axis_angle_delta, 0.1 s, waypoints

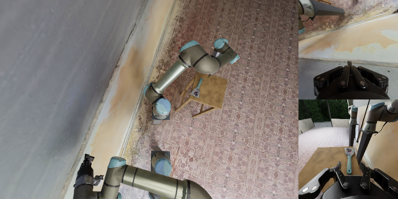R -410 -562 102, 32 73 -61, 92 -38 2, 70. L 455 130 452, 36 -52 -78, 54 79 -28, 0. Camera 100 1 1302, 1 -25 -97, -100 -3 0

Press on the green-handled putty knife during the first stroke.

done
